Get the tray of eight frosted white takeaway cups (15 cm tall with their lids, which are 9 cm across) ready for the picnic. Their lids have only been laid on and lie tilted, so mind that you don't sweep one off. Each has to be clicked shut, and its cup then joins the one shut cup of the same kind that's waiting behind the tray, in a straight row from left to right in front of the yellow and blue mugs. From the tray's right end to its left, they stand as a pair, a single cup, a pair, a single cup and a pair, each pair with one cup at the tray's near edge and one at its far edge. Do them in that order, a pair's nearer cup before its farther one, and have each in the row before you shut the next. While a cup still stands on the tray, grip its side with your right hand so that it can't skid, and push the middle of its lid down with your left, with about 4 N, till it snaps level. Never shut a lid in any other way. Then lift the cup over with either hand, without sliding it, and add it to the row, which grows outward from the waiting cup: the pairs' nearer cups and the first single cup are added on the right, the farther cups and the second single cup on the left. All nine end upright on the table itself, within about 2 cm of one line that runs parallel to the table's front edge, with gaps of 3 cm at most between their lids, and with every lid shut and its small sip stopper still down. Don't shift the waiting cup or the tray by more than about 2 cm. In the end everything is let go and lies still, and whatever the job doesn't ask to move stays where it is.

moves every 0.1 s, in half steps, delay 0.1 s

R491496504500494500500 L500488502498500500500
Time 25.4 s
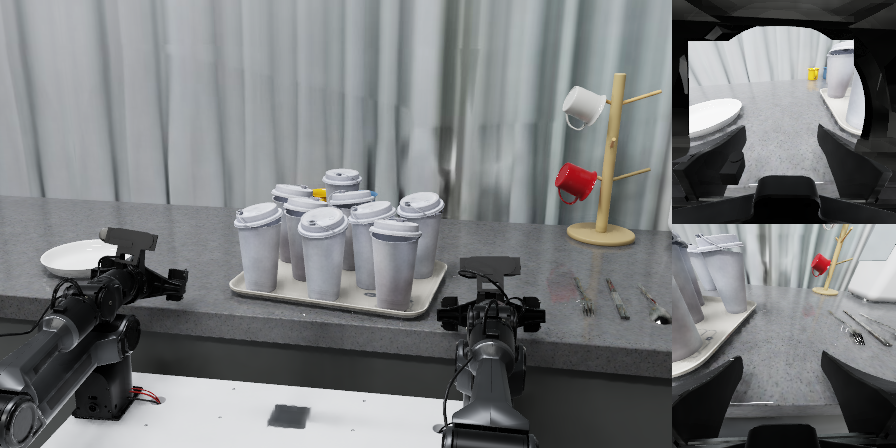C517 R563625517524529593597490478100 L419616545521513597597512477100

R483494505500490500500 L502478502496500501500
R458486513502474502495 L506446509490502502477
R436476519505462503495 L509410515488502502477
R409464522505448507494 L513372526484502503465
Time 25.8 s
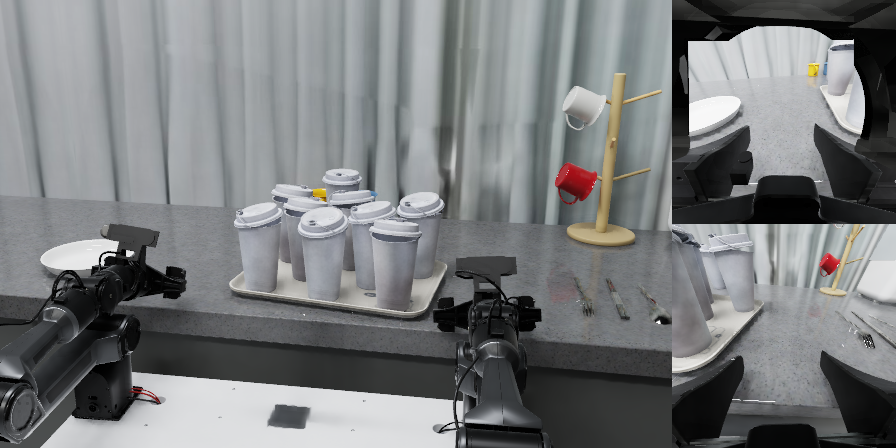C517 R558625518513531594599490490095 L420612546521520596596511476078

R393452524510440508500 L515356534482502504476
R385442517512440510500 L518358547478504504464
R386436513513442512500 L520364557478504504475
R407442506512454510500 L527376566476506505465
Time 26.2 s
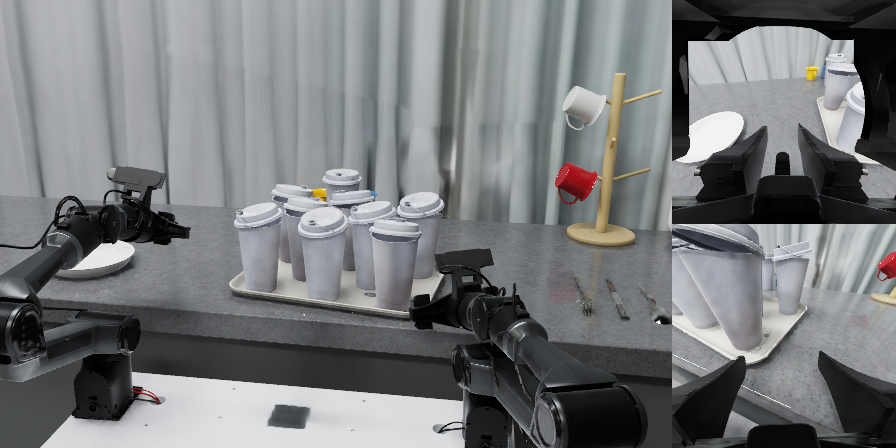C517 R543623520483531594598494520092 L422593551522530593596511474037

R427448504510464510500 L535384573478508502477
R458456504510480508500 L558404568480516502481
R477462507507490507500 L582418561484524501492
R489466508507496505500 L613438545488534500500
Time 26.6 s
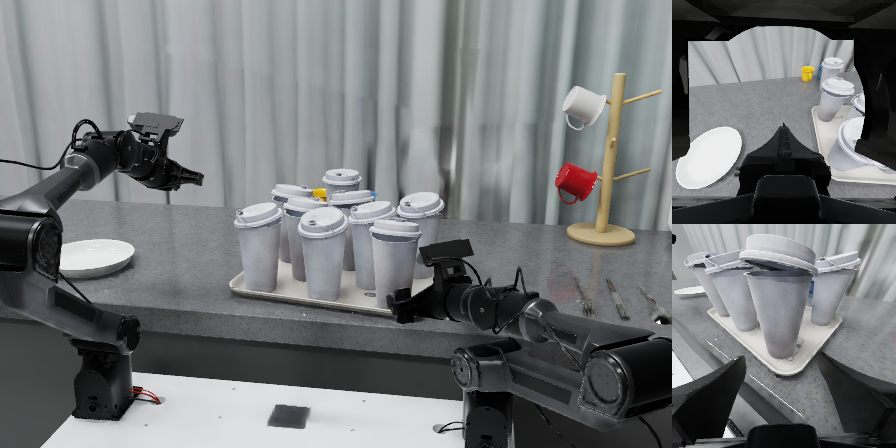C517 R532620519463529588592496539092 L430576563528545585593509465000

R493468507507500505500 L633448533490540500500
R495468507507500505500 L648458517494544499500
R497468507507500505500 L652462504494544499500
R497468507509500504500 L655462487495544497500
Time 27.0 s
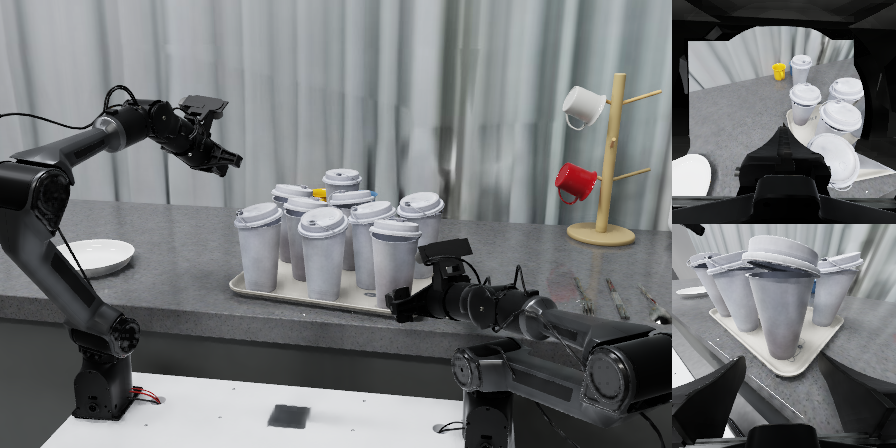C517 R532619520463528588592496540092 L453573569546553571582506443000

R497474507507500505500 L653466478495542497500
R499484504 L650470464497542496500
R498492502 L649470452497540496500
L645472438497540495500
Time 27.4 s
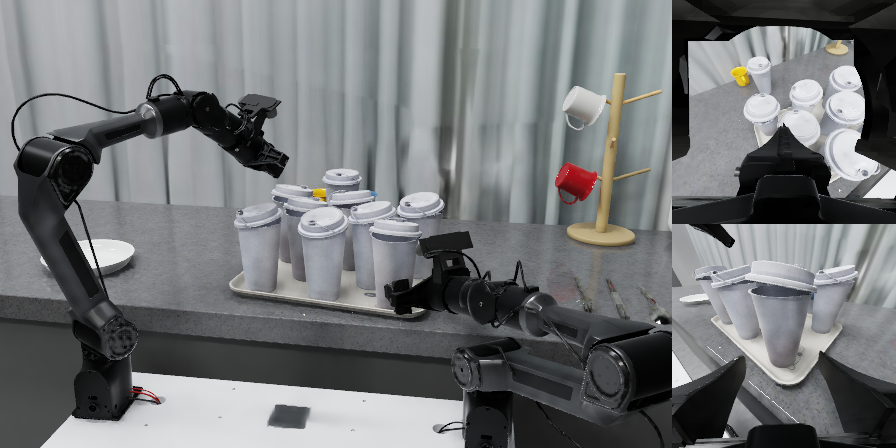C517 R532616520462525589592497539092 L478575567559558556566504425000

L641472429495538495500
L631474419497536495500
L627472409497536495500
L619472401497536495500
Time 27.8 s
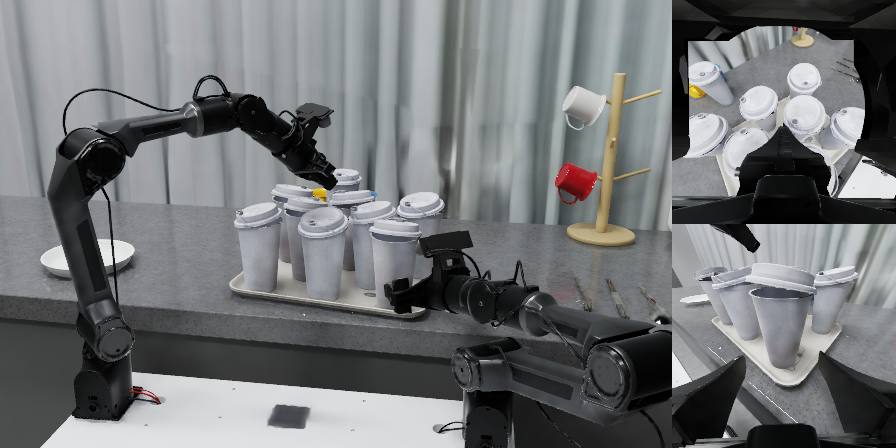C517 R532616521462525589592497540092 L500578558567562541551502414000

L614472396497534495500
L596470397496530493500
L580466402498528492500
L550454425500520490500
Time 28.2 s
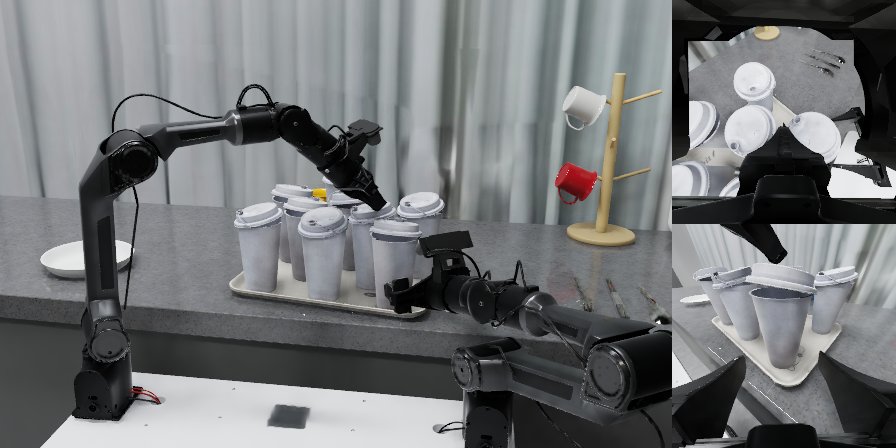C517 R532616521462525589592497540092 L520584544570566526534500406000

L529446441500514488500
L507438462502508487500
L493432475502504487500
L486430480501502485500
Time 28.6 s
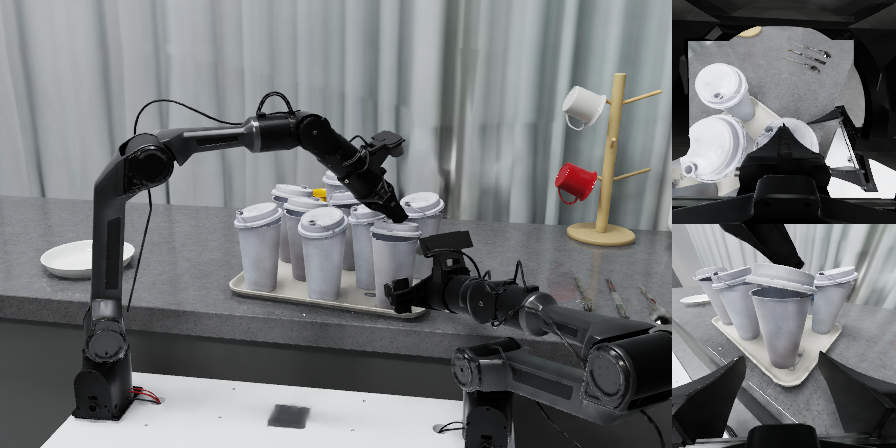C517 R532616521462525589592497540092 L527587538571567520528500404000

L486430480501502485500
L486430482501502485500
L484430483501502485500
L485436485502502487500
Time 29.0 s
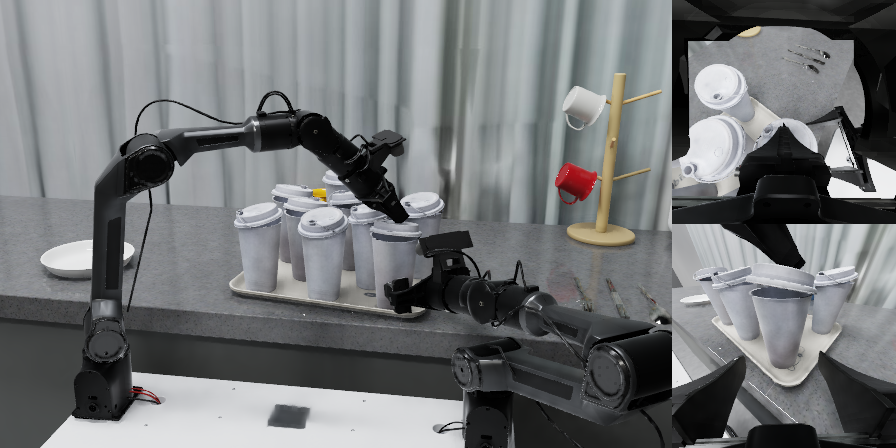C517 R532616521462525589592497540092 L527585537572567520527499404000

L487450488502502489500
L495472493503500493500
L497492496
hold
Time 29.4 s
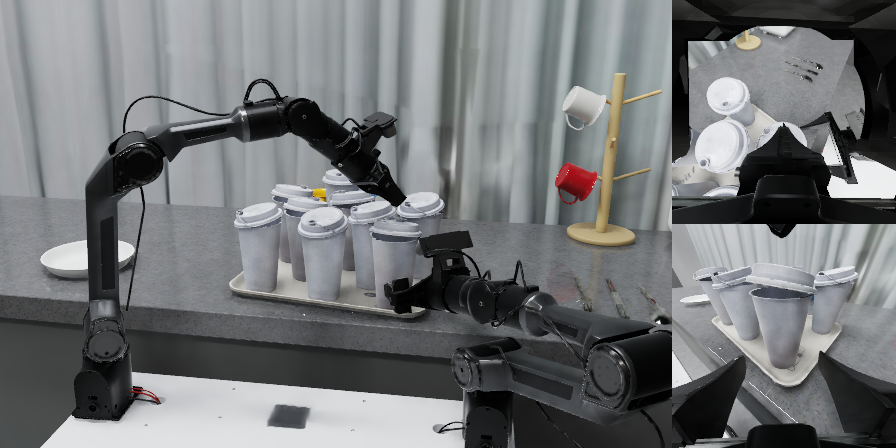C517 R532616521462525589592497540092 L525578535575563519527498404000

L501504504
L501504504
L501504504
L501504504
L500504502
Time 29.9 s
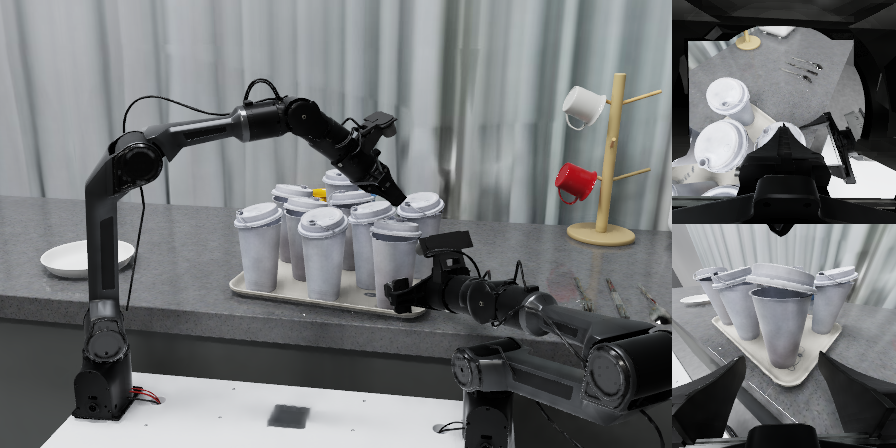C517 R532616521462525589592497540092 L525578535575563520527498404000

hold
hold
hold
hold
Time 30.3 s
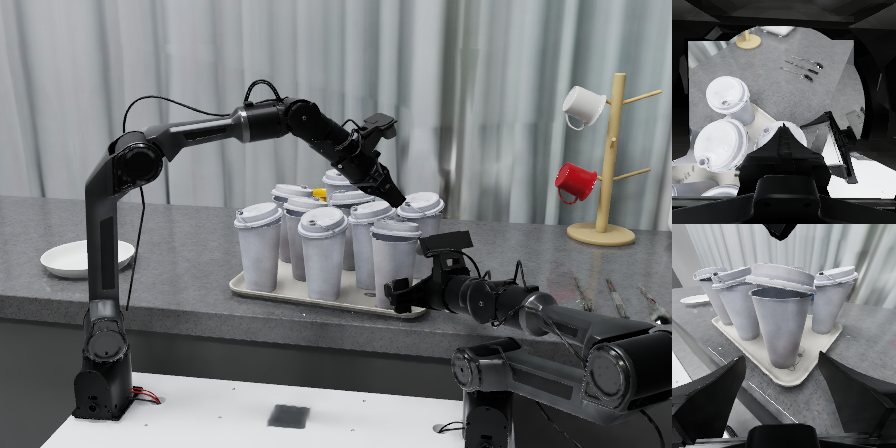C517 R532616521462525589592497540092 L525579535575563520527498404000

hold
hold
R498500509
R496500519
R487500539504502499500
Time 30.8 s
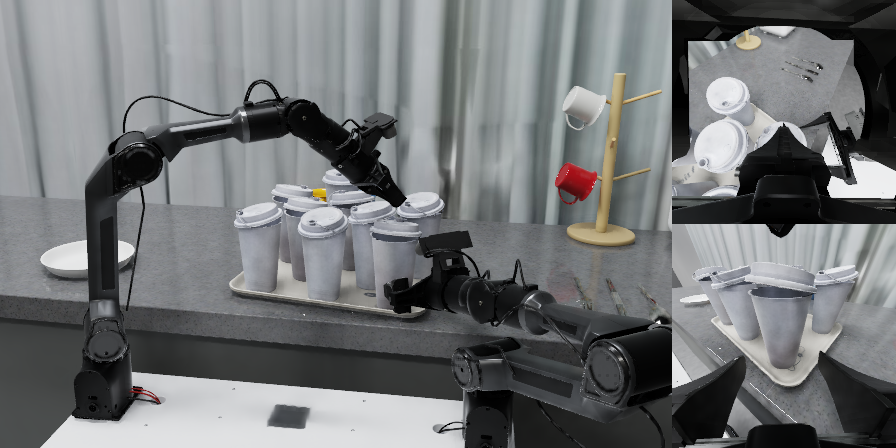C517 R531616521462525589592497539092 L525578535575563520527498404000

R482498553506502501500 L500502500
R476498556509500502500 L500508500498500502500
R476500552509500504500 L500514500499500504500
R476502544509498504500 L500522500497500507500
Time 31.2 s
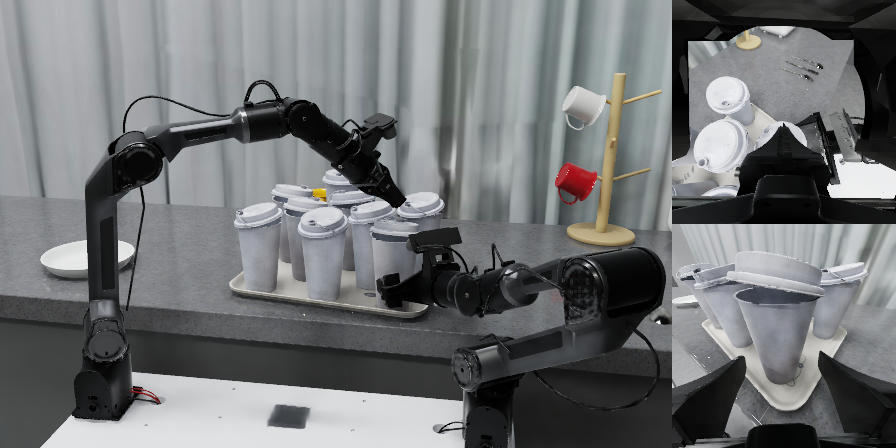C517 R528617530464524590592497538092 L525579535575563520527498404000

R477502537509496504500 L500530500498500509500
R484498522507496503500 L500534500496500509500
R492492510507498503500 L500536500496500509500
R498490502 L500530502498500509500
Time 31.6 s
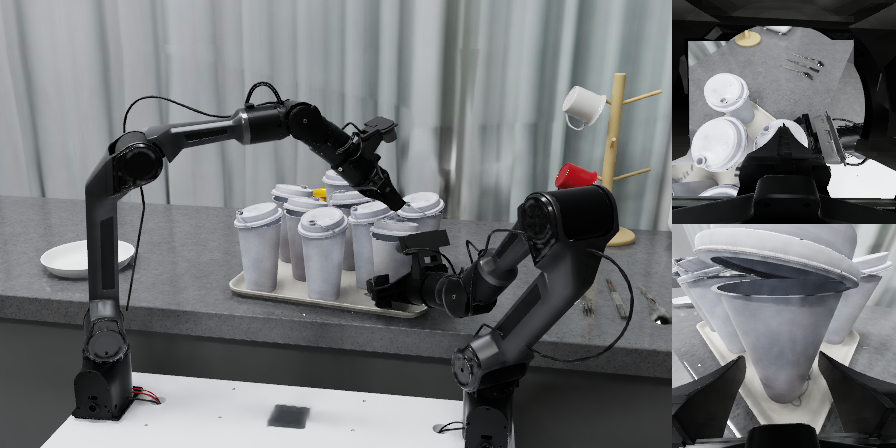C517 R525620535462524589592497540092 L525581535574564520527498404000

R502490502 L500522502497500507500
R504494501502502502483 L502518502
R504498499502500500483 L500516502
R504502499500500498480 L500514502
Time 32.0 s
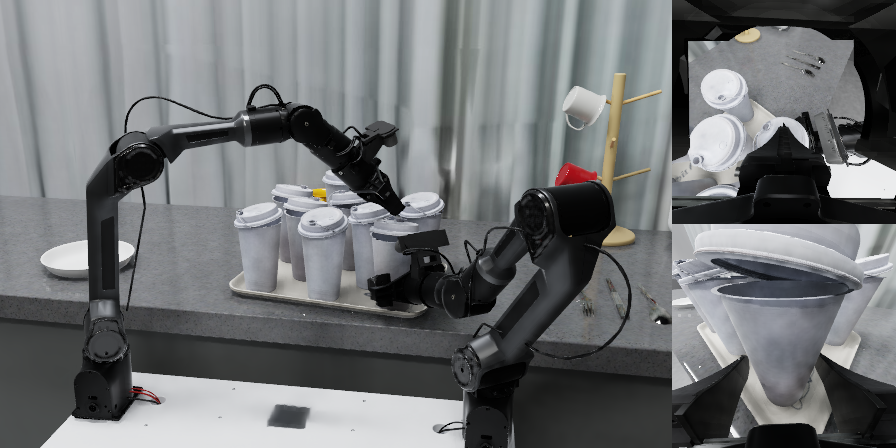C517 R525620535461523589592498540080 L525582535573565519527498404000

R502504498500500498488 L500514502
R502502498500500498494 L500512500
L500508500
L498504498
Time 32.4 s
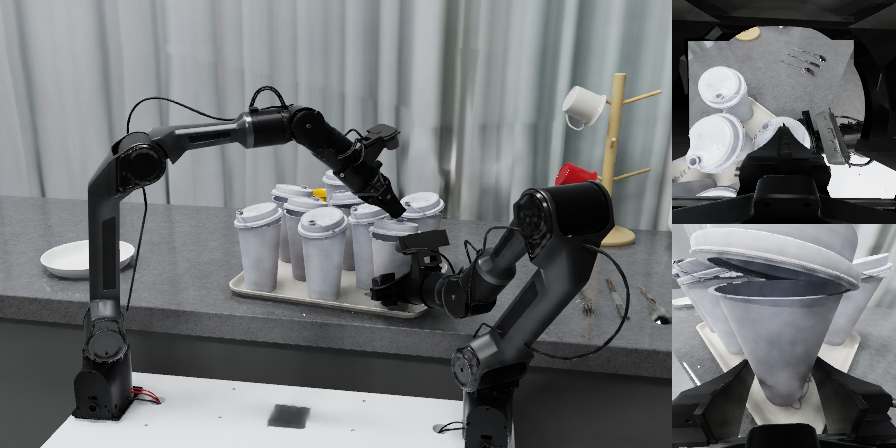C517 R525620535461523589592497540068 L525584535572566519527498404000

hold
R502502498500500500506
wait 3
L500504500
L500510498498500502500
L498516498499500504500
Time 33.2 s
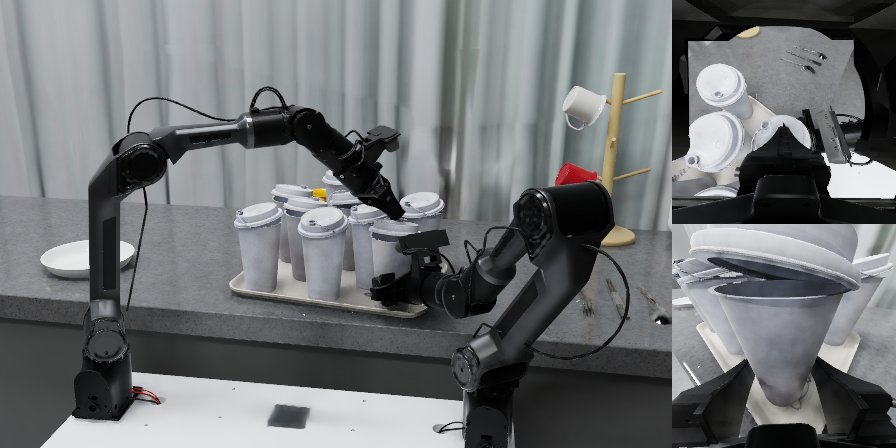C517 R525620535461523589592497540068 L525584535572567519527498404000

L498514498
L498518500499500504500
L500520502499500506500
L500518502
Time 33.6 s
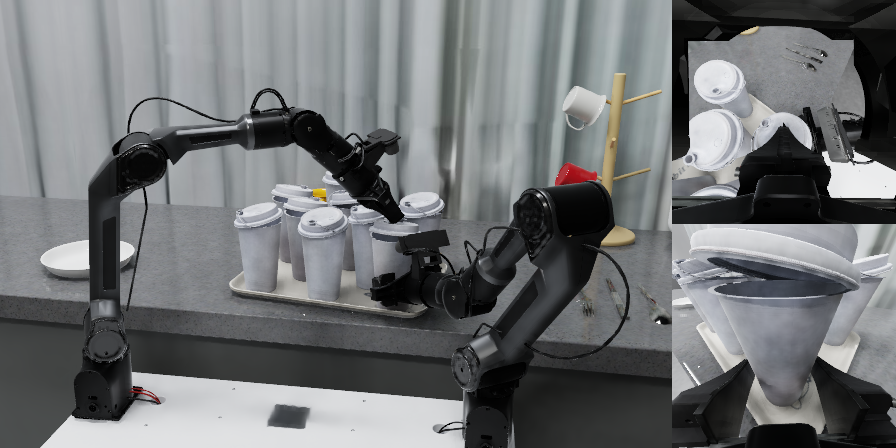C517 R525620535461523589592497540068 L524586535571568518527498404000

L500520500
L500520502499500504500
L500518502
L500520502499500504500
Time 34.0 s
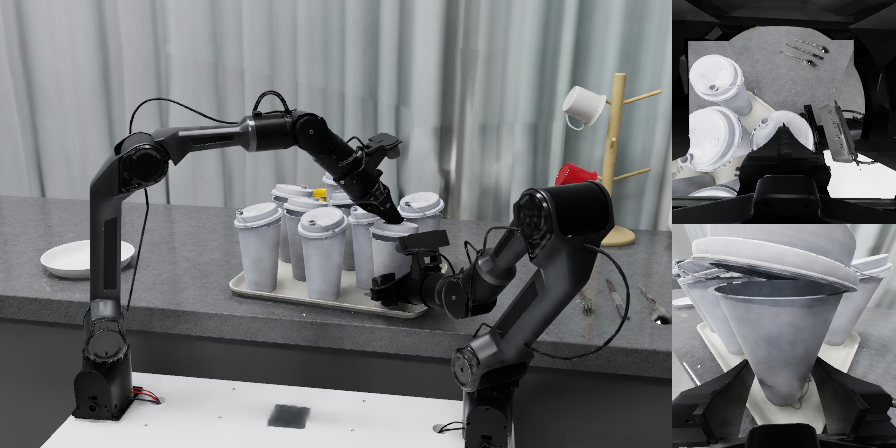C517 R525620535461523589591497540068 L524588535570570518527497404000

L500526500497500507500
L500526500497500507500
L498530500497500507500
L498536500498500509500
L498536500498500509500
L496540499496500511500
L496546501496500511500
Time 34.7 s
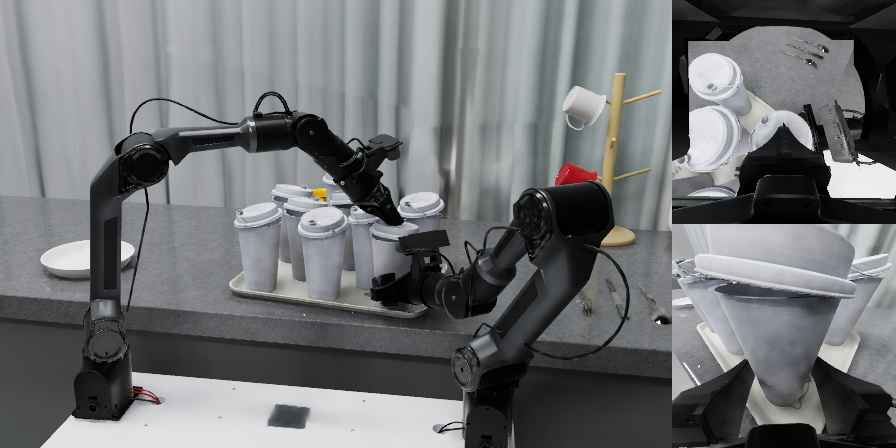C517 R525620535461523589592497540068 L524588535569570518527497404000

L496542501496500511500
L500500500500500500500
hold
L500504500
L500506500
L500500500500500500507
L500494500
L492478502503498493500
R502500500 L487462505504496489500
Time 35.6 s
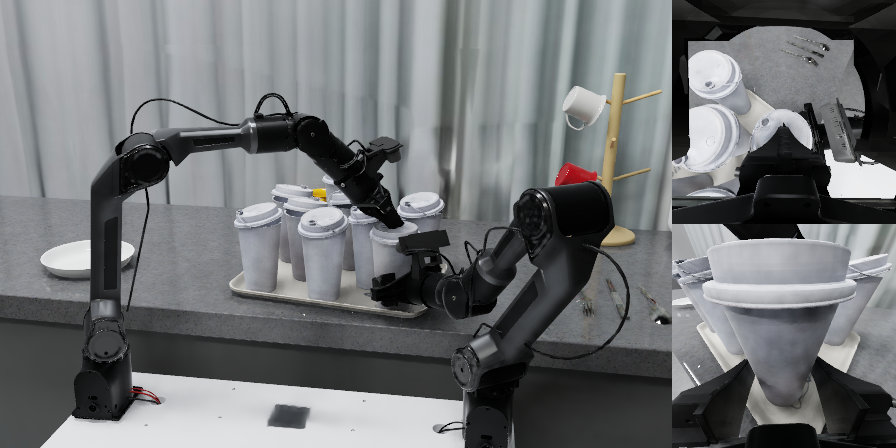C517 R525620535461523589592497540068 L524589535569570517527497404000

R502490500502500502500 L471440520507492484500
R500482500505500503500 L460420535508488478500
R498466500511500506500 L450412567510484478500
R498450502516500507500 L444414589510482480500
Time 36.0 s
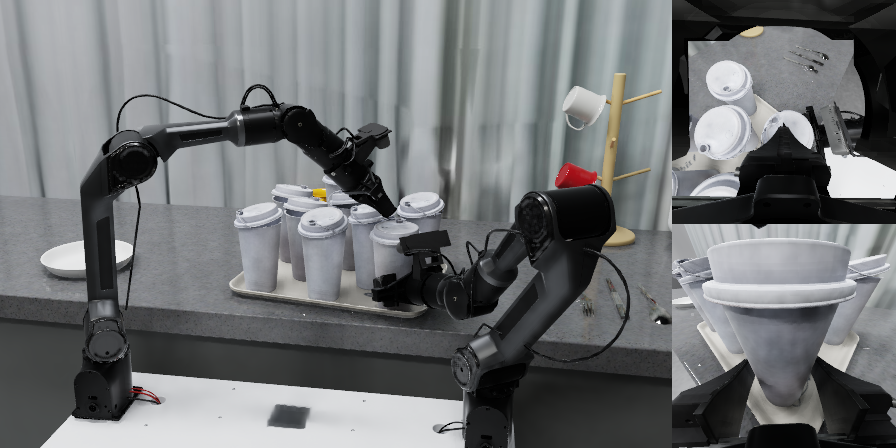C517 R525619535461522589591497540068 L520582537572566521530497405000

R505436507520502508500 L463426609509484486500
R513430512520506510500 L481436620506488491500
R531428524518512509500 L517460615503490495500
R550428535516518507500 L546492607500490500500
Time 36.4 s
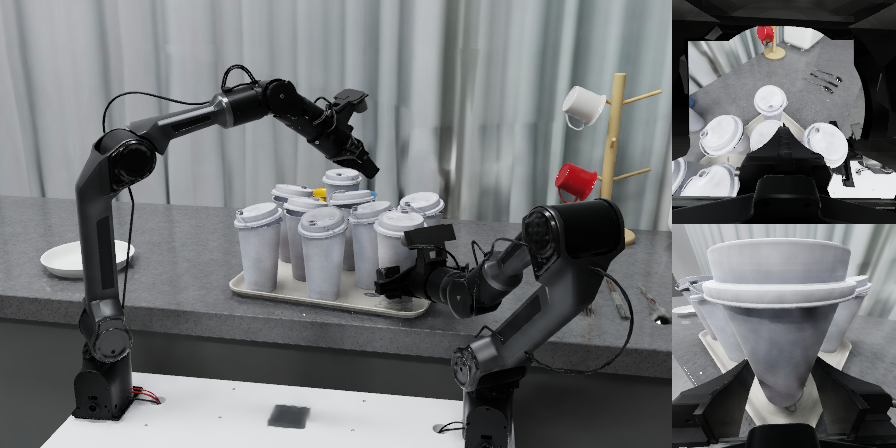C517 R527614535463515592593497538068 L515569555575558531539499408000

R575432546511526504500 L579522588498490502500
R592434553506530501500 L598538574498490500500
R605438567504530501500 L597540554500490498500
R609442574502528502500 L591534537502492498500
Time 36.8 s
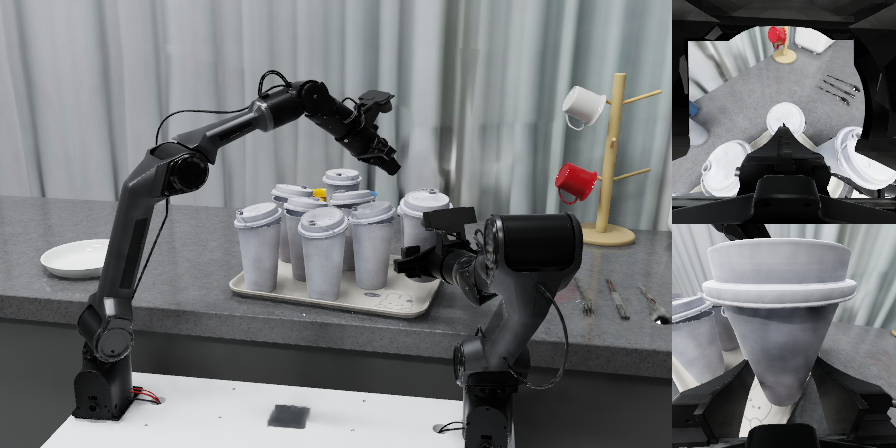C517 R540606542478512597597495522068 L528574570572560534544498410000

R603450587502518502500 L567516517502496498500
R599456598503510504500 L545500509503496495500
R593462610505500503500 L519484504503496495500
R591468616505494503500 L504472501505498495500
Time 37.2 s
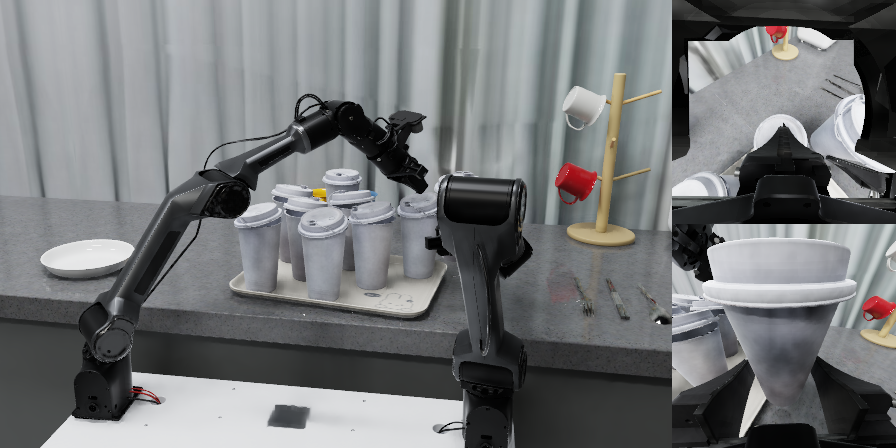C517 R557603556489516598599494513068 L541583574571562534545498411000

R581468620509488502500 L494466499505498495500
R575468622509486502500 L491464498505498495500
R553470624508480500500 L491464498505498493500
R536470627506474501500 L491464498505498493500
